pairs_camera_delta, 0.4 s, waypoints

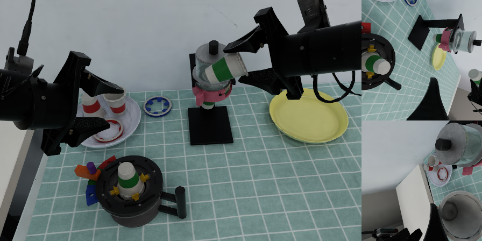R 96 -94 489, -68 -3 73, 49 72 49, 51. L -112 -22 458, 58 -3 81, 40 -86 -32, 54. Camera 586, -4 -68 -73

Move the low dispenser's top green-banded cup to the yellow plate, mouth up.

R: position x=+107 y=+9 z=+100 rotation rx=+10.5 ry=+15.5 rz=-24.6 grip=-10 | L: position x=-93 y=+54 z=+28 rotation rx=+10.7 ry=-22.7 rz=+35.0 grip=+1
